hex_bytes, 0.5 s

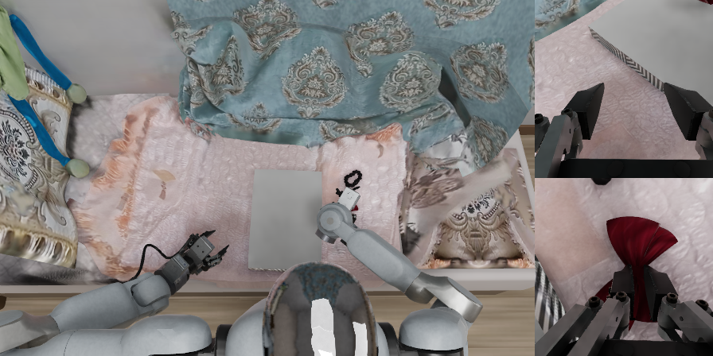R 235 1416 483, 25 89 38, 84 0 -55, 13. L -156 1286 355, 51 58 63, 70 15 -70, 59. Camera 1427, -1 92 39, 100 1 0

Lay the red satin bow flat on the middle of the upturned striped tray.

8CF7F664486580C71AFFF800800800800800800637
